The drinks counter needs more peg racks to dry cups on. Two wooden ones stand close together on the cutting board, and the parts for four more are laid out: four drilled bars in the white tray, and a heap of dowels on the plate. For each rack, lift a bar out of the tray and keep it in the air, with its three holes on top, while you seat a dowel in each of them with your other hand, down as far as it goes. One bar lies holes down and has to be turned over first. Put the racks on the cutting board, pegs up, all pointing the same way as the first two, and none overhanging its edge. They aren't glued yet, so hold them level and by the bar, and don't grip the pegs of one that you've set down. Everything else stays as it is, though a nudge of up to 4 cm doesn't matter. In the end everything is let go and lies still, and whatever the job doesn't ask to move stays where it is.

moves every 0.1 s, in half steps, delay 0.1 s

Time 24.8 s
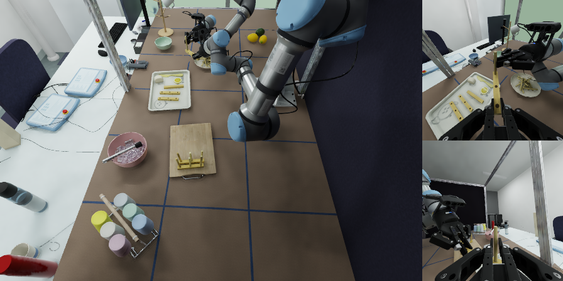C556 R464683551454496411411506546016 L479694531456568558580500560018

R550524600521492498500
R550544608542484498500
R548562608559476497500
R544574607573472494500
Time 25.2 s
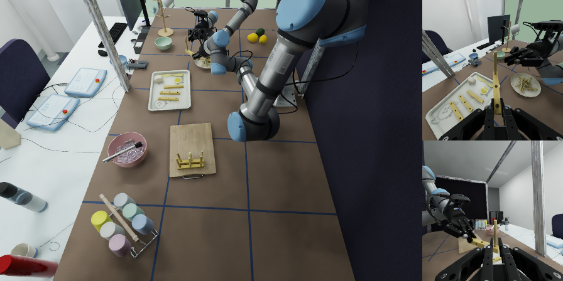C556 R469686562457504410410503543016 L479694531456568558580500560018

R542582604581468495500
R540586604585468494500
R540588604585466494500
R540588604586466492500
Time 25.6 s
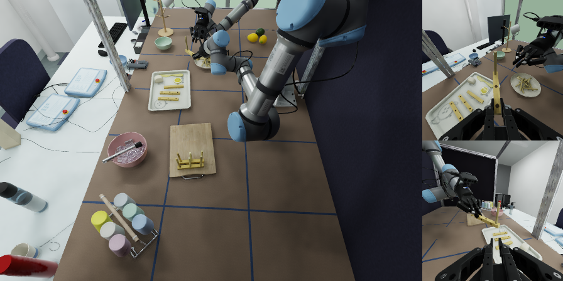C556 R474695574468534412405493531016 L479694531456568558580500560018

R540586606586466492500
R540584606586466492500
R540584606586466492500
R540584606588466492500
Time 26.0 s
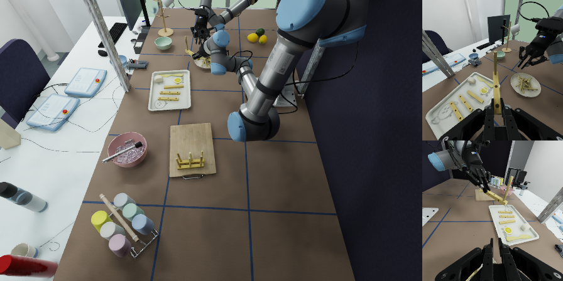C556 R478707586481565427402487514016 L479694531456568558580500560018

R542584606588466492500
R542582606588464492500
R543582609588464492500
R544578600582466491500
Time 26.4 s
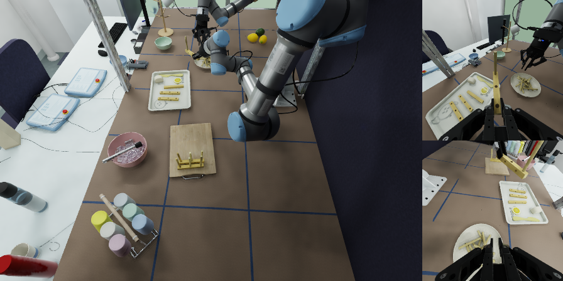C556 R482717598491588454401487495016 L479694531456568558580500560018

R541572595578468491500
R534562583567474493500
R530550569556476494500
R522538552543482496500
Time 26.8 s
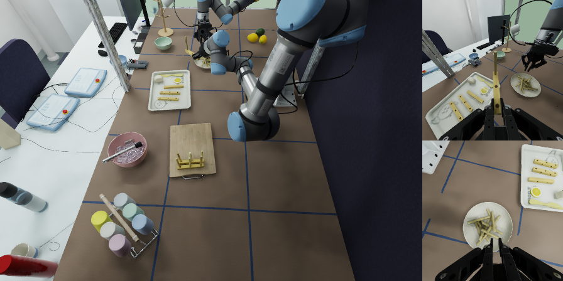C556 R487726609498599484402495480016 L479694531456568558580500560018

R516526538530486496500
R510516522519492499500
R505508512511496499500
R503504505506498500500
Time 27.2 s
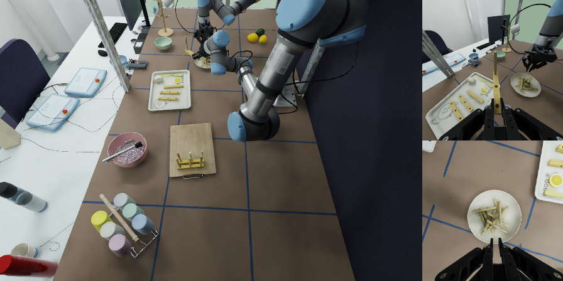C556 R489730615500600498404500473016 L479694531456568558580500560018

hold
hold
hold
hold
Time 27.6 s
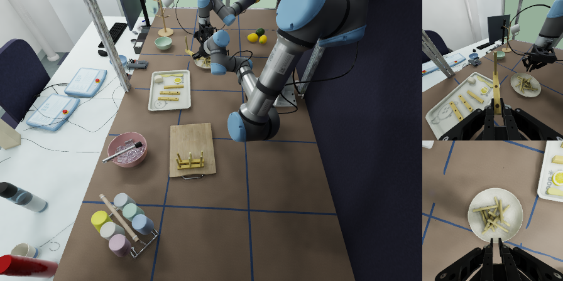C556 R489731615500600501404501473016 L479694531456568558580500560018

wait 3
R503500497498494499500 L499500502502502501490
R504502495498486499500 L499502502503502503490
R509502490498474499500 L499502502507502504490
R514504489498462499500 L500504500508502507490
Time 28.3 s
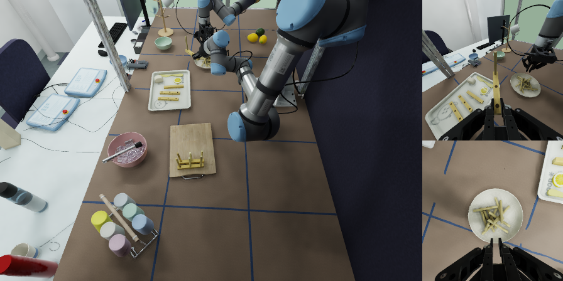C556 R489731615500600500404500470016 L479694531456568559580500560018

R519506485499448498500 L500504500508502507490
R522508481501436498500 L502506501508502507490
R526510476501426498500 L502504501507502506490
R528512475501420498500 L502504501505502504490
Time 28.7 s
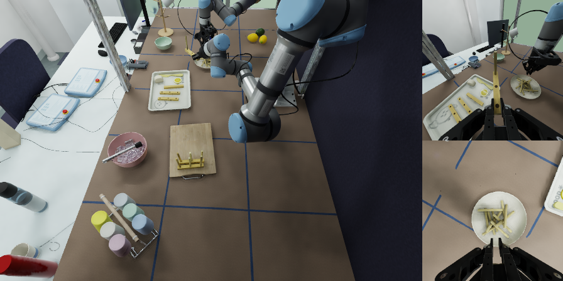C556 R491731613501600500412501452016 L478694531455565562581500559018

R529512471499414498500 L504504501
R529512471499412498500 L504502501
R531510472499410498500 L504502501
R531510472499410498500
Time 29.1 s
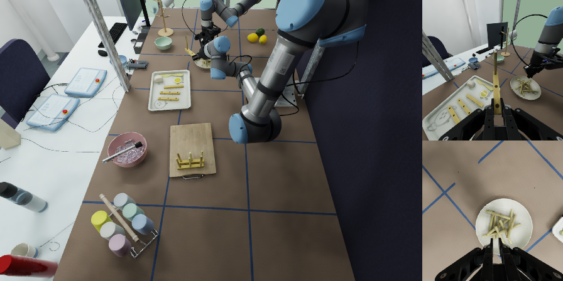C556 R495733609502600500434501425016 L478695531454563563581500559018

R532510470499410498500
R532510470499410498500
R532512470499408498500
R532512470499408498500
